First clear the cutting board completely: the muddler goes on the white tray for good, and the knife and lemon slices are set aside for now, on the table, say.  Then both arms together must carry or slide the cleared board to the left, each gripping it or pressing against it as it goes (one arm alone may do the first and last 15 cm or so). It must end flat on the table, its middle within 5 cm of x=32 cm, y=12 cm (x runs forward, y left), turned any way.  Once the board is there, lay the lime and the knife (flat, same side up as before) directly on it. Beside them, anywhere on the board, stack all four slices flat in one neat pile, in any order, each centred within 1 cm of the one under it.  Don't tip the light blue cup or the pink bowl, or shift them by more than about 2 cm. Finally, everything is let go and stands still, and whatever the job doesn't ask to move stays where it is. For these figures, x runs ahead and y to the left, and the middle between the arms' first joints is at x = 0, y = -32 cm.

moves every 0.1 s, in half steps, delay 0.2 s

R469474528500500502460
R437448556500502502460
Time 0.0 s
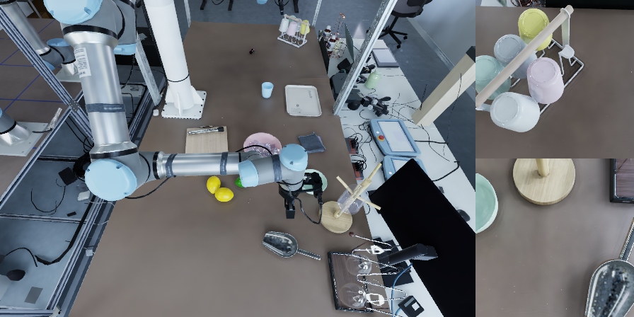C555 R544705335513599497495497400088 L584694732525597507499507400088

R408422582501502504460
R386406601503504506490
R408424582502504504462
R402420587502504504477
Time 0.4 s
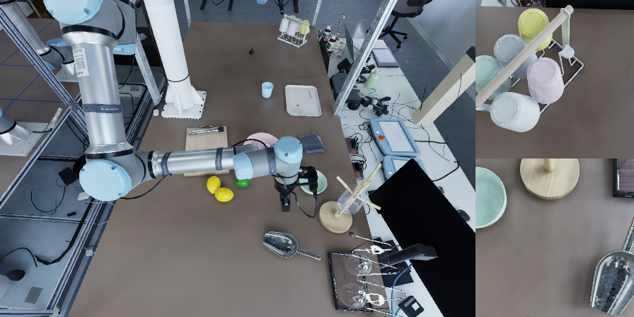C555 R538700340512599497494497400066 L584694732525597507499507400088

R397418590501504504488
R418434571501502504488
R440452552
R464472531
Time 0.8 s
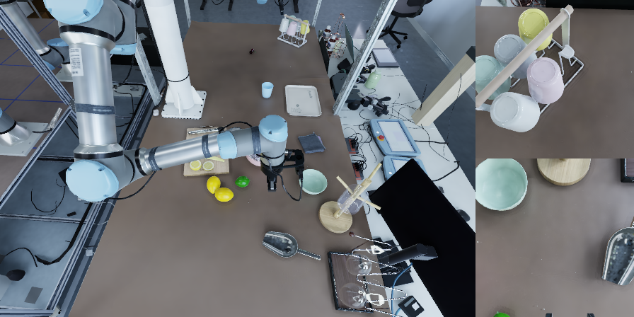C555 R525689352510599497492498400036 L584694732525597507499507400088

R482486516
R491494507
R496498502
hold
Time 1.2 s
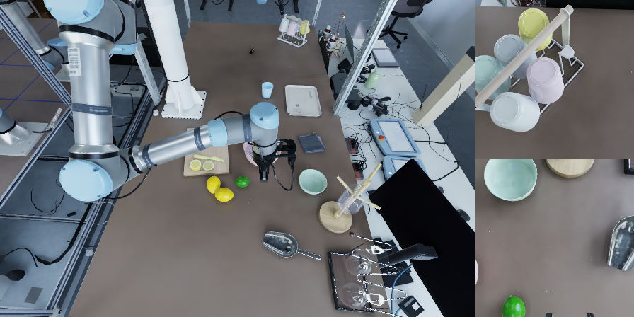C555 R520685356509600497492498400036 L584694732525597507499507400088

hold
R504502498
R504502498
R504502498
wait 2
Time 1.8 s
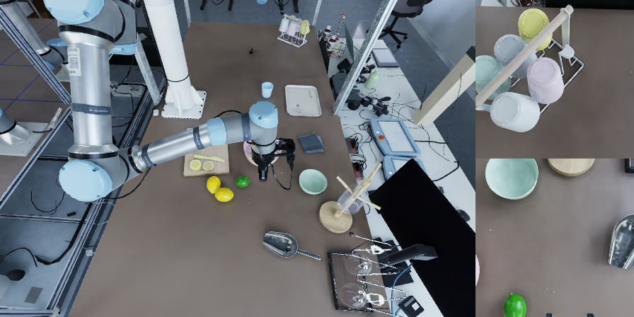C555 R520685356509600497492498400036 L584694732525597507499507400088

hold
hold
hold
hold
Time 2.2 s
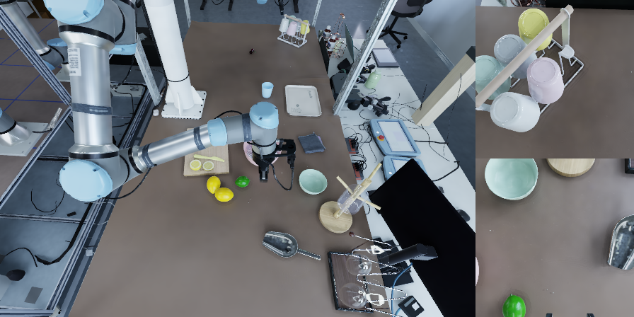C555 R520686356509600497492498400036 L584694732525597507499507400088

R497506504
R490522515498500502500
R478548535495500505500
R463578557491500507500
R446608580487500510500
R426632602485500510500
R407648621483500510500
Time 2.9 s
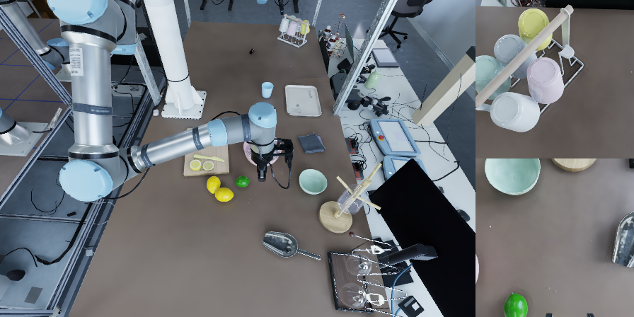C555 R518692360507600495492496400036 L584694732525597507499507400088

R384656636485500508500
R364658648487500506500
R388618617490500503500
R374612621492500501500
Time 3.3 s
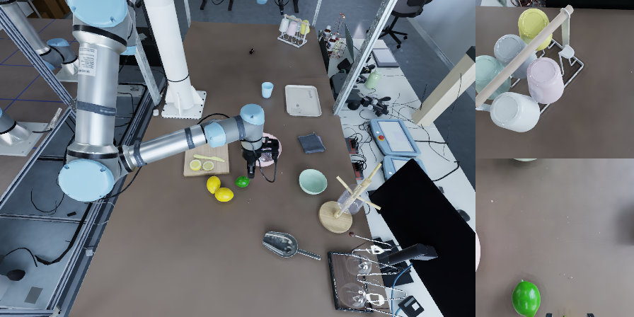C555 R506710375503599488493489401036 L584694732525597507499507400088

R361604627
R338602638500500500500
R317594646504500499500
R305578648510502499500
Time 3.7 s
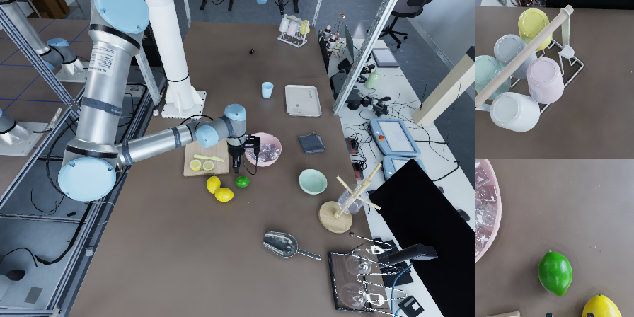C555 R491724391502599485493485401036 L584694732525597507499507400088

R303560644514504498500
R307542633516508500500
R318524622518508502500
R334510606519510504500
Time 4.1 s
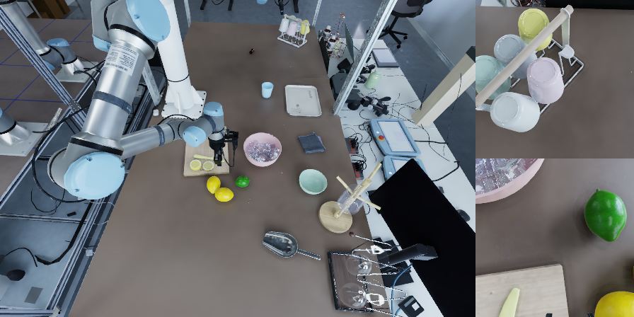C555 R468734408503599489492489401036 L584694732525597507499507400088

R356500589519510504500
R384496569517508504500
R416494549513508504500
R445494531508504503500
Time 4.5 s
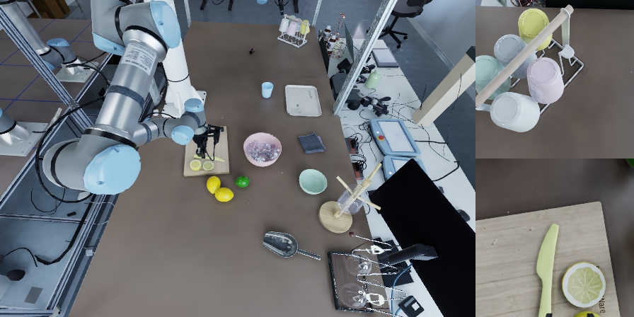C555 R449735421501600497488497401036 L584694732525597507499507400088

R468496516
R483496508
R492498503
R496498501
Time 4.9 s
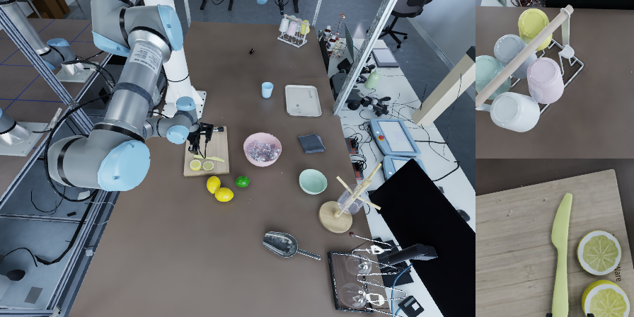C555 R443735425500600500486500401036 L584694732525597507499507400088

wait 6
R508510501
R514520500500502500500
R520528501
R524532501
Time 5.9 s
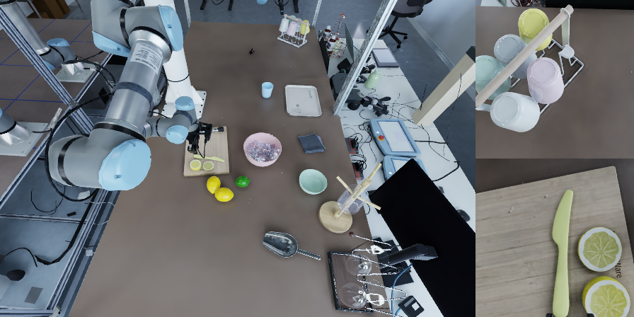C555 R442735425500600500486500401036 L584694732525597507499507400088

R522530501500504500500
R522530501
R522528501
R520526501
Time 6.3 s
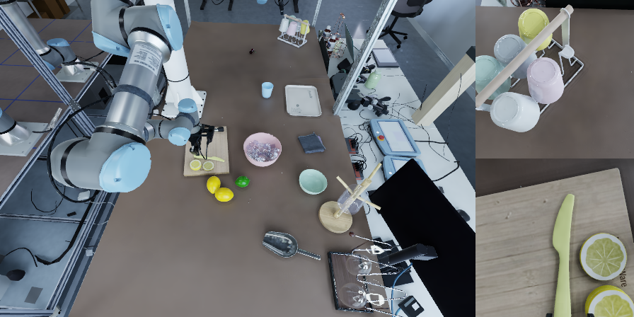C555 R445738425500600500485500401036 L584694732525597507499507400088

R520524501
R518522502
R516520502500502500500
R514518500
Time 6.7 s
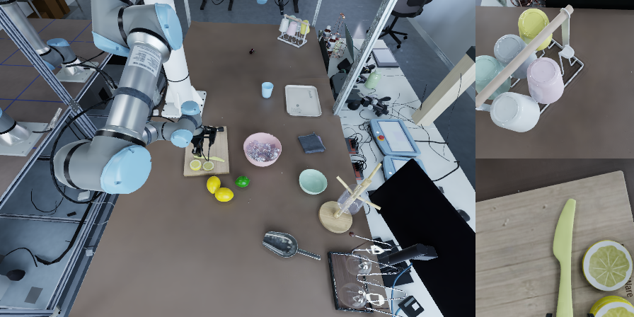C555 R447741425500600500484500401036 L584694732525597507499507400088

R512518500
R512516500
R508514501
R506514501
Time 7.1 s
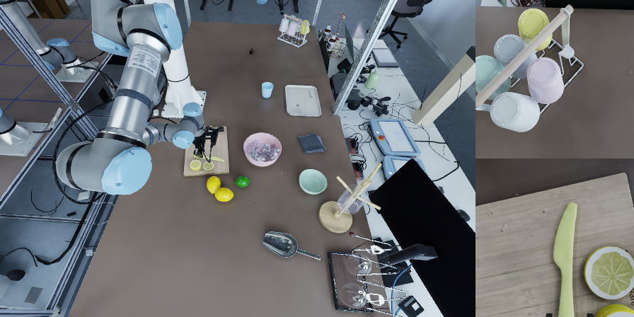C555 R449743425500600500484500401036 L584694732525597507499507400088

R504514501
R504512501
R502512502
R502510502
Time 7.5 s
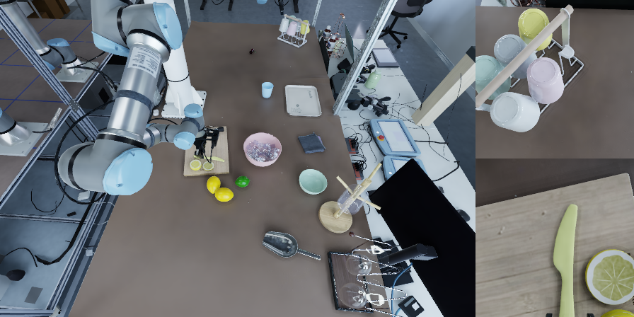C555 R449745425500600500484500401036 L584694732525597507499507400088

R502510502
R502510502
R502510502
R500510502
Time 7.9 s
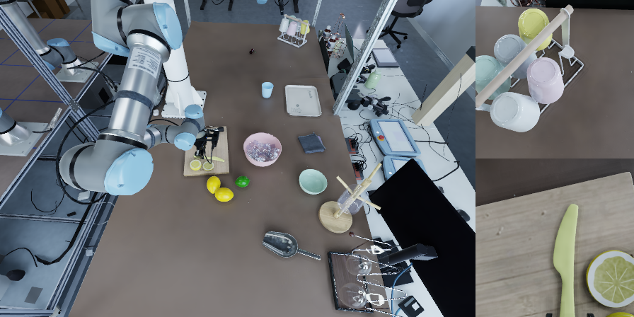C555 R449746425500600500484500401036 L584694732525597507499507400088

R500510502
R500510502
R500510502
R500510502
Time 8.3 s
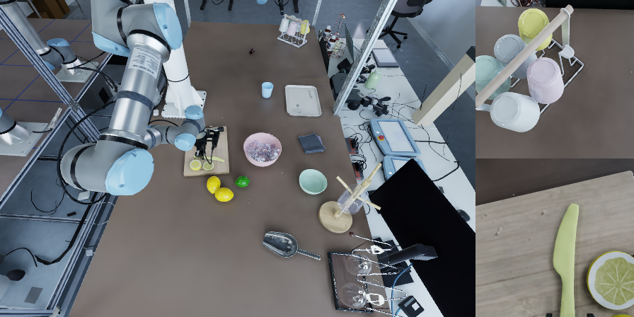C555 R449747425500600500484500401036 L584694732525597507499507400088

R500510502
R500508502
R500506502
hold
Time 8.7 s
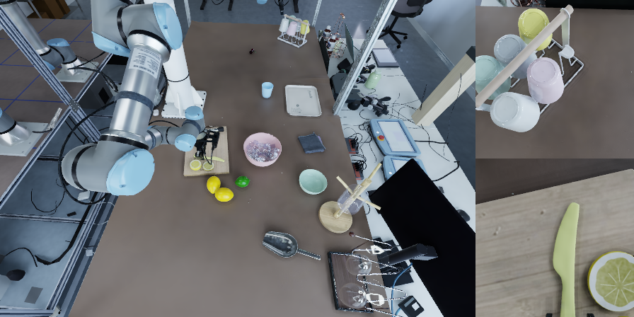C555 R449748425500600500484500401036 L584694732525597507499507400088

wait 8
R500500500
R500502500
hold
R500504500
R500504500
hold
R500504500
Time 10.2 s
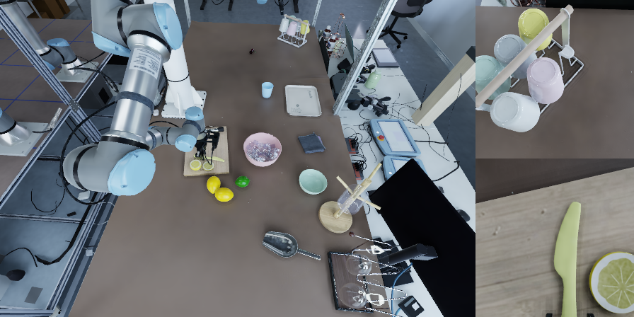C555 R449748425500600500484500401036 L584694732525597507499507400088

hold
hold
R500504500
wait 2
R500504500
hold
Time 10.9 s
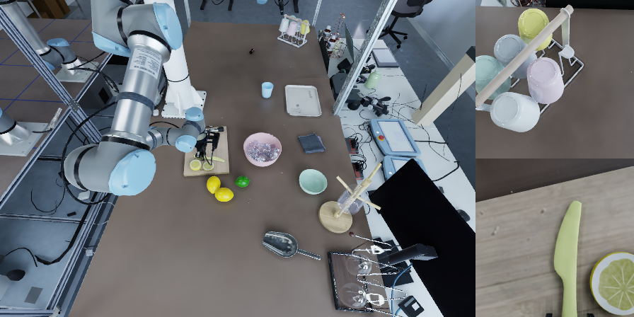C555 R449749425500600500484500401036 L584694732525597507499507400088

hold
R500502500
R500502500
R500502500
R500504500
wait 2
R500504500
hold
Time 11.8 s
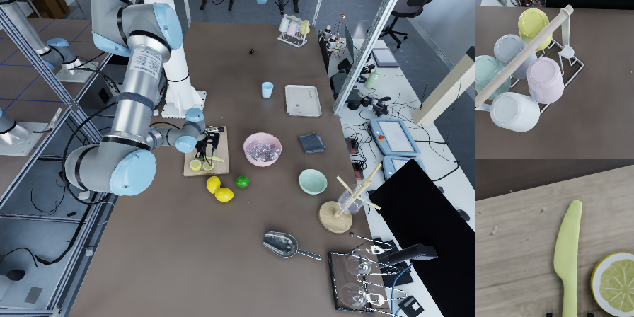C555 R449750425500600500484500401036 L584694732525597507499507400088

R500500500
hold
R500498500
R500496498
R500494498
R500492498
R500492498
R499496496
R499498496
R499498496500500500464
R500498498500500500464
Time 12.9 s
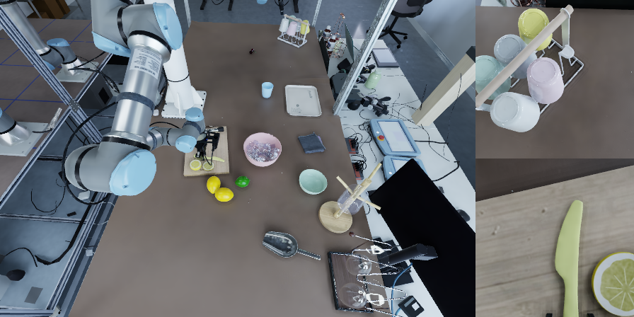C555 R449750426500600501484501401036 L584694732525597507499507400088

R500498498500500500464
hold
R500500500500500500478
R500500500500500500483
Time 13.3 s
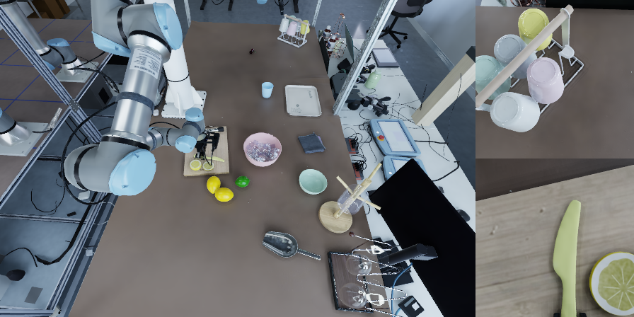C555 R449749425500600500484500401017 L584694732525597507499507400088

R500500502500500500483
R500466502500500500483
R500430502
R521394522500506500490
R544368541500510500490
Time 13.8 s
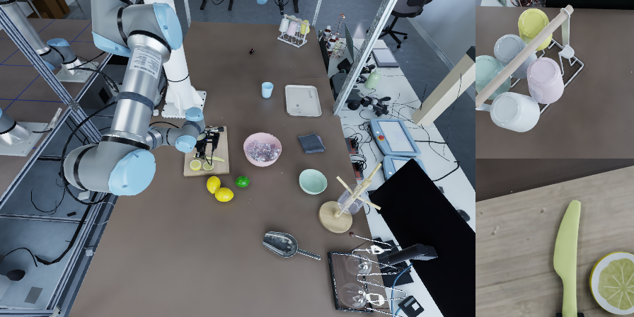C555 R449747425500600501484501401017 L584694732525597507499507400088

R571366570500518500490
R592370589500522500490
R578404577500520500490
R586408586500522500490
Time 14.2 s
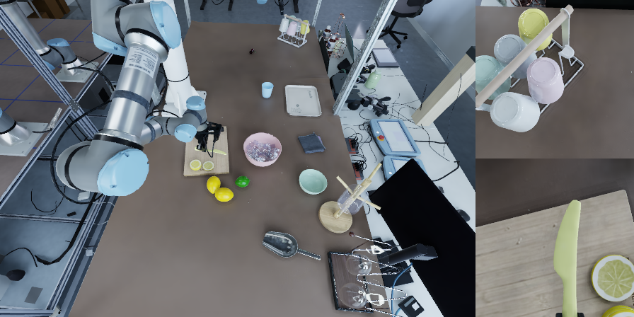C555 R454735430500600500480500402017 L584694732525597507499507400088

R592410591500522500490
R604404604500526500490
R583422584500520500490
R590418589500522500490
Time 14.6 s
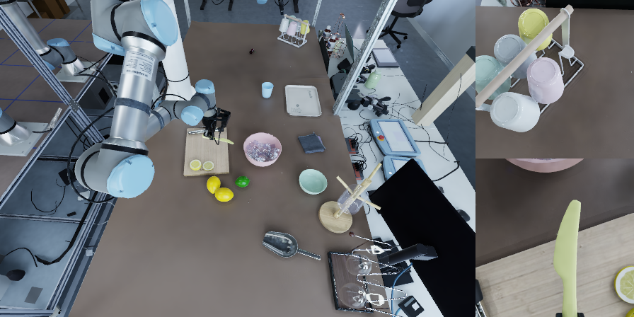C555 R464723440500600500471500404017 L584694732525597507499507400088

R594414593500524500490
R606406603500526500490
R585424584500522500490
R590420587500522500490
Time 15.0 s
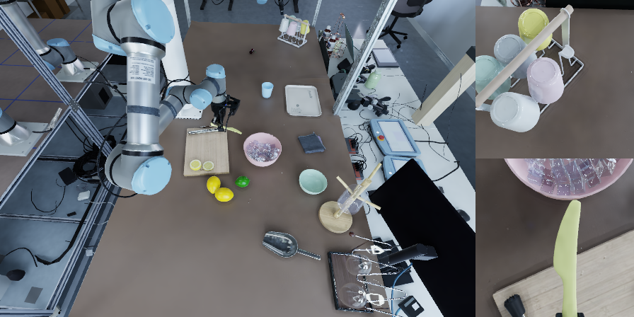C555 R477711453500600500461501408017 L584694732525597507499507400088

R594416593500524500490
R574432573500518500490
R553450554500514500490
R532470530500508500490
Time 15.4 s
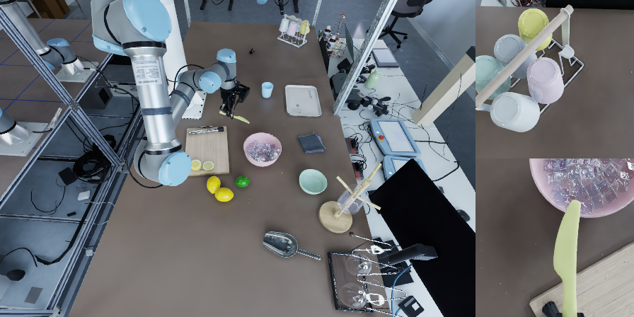C555 R488702463500600501453501412017 L584694732525597507499507400088

R516486516
R509494507
R504498503
hold
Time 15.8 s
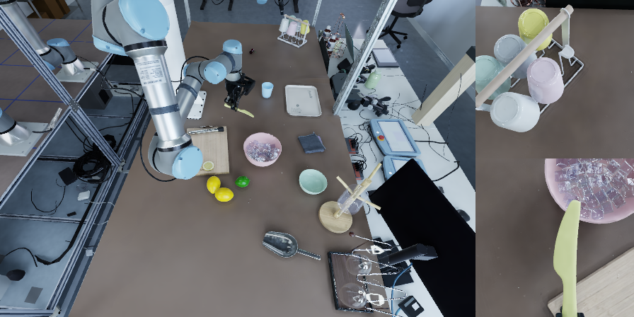C555 R492698467501600501450501413017 L584694732525597507499507400088

hold
hold
hold
R502506504
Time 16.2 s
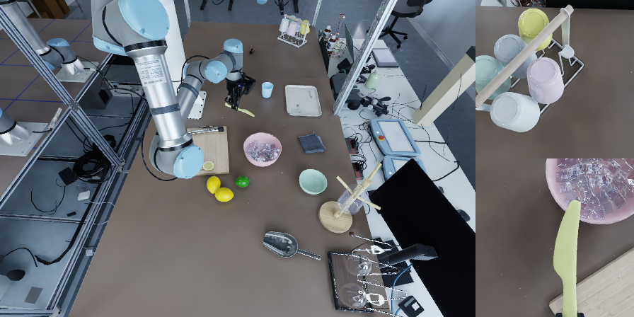C555 R492698467500600500449501414017 L584694732525597507499507400088

R516518514500502500490
R536536532500506500490
R559558555500508500490
R584582576500512500490
R605602597500514500490
R623620613500518500490
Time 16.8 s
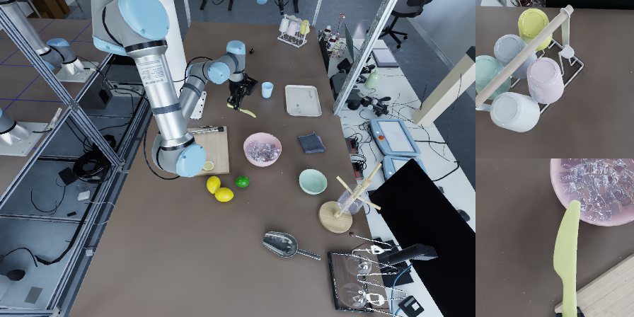C555 R497703471500600500447500415017 L584694732525597507499507400088

R635630628500520500490
R644638637500522500490
R647640645500524500490
R646636647500524500490
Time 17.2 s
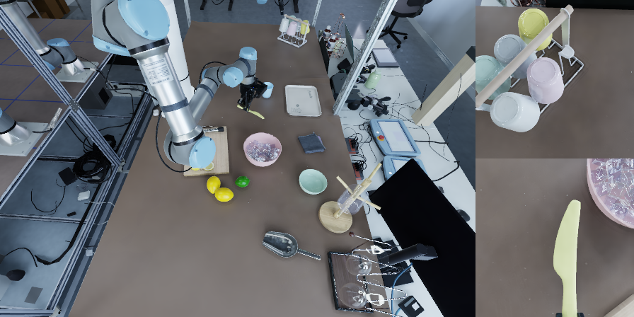C555 R513717485500600500441500420017 L584694732525597507499507400088

R640630646500524500490
R631620639500524500490
R619610630500522500490
R606596620500520500490
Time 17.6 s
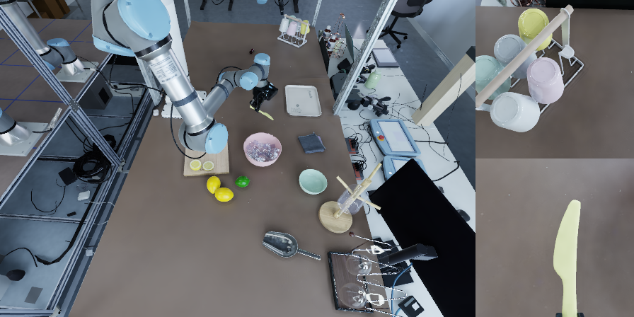C555 R530734502500600500433500426017 L584694732525597507499507400088

R590582605500518500490
R574568591500516500490
R556552574500514500490
R539536553500510500490
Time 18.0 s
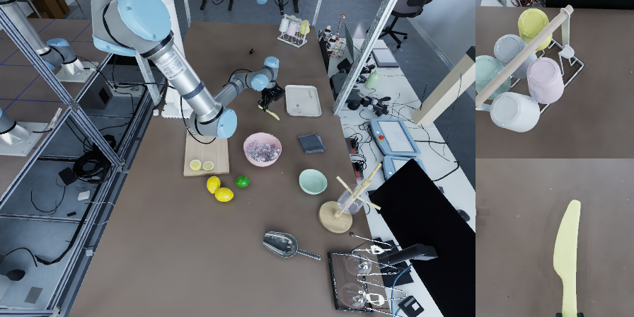C555 R543745515500600500426500432017 L584694732525597507499507400088

R523522535
R513512523
R506506513
R501504510
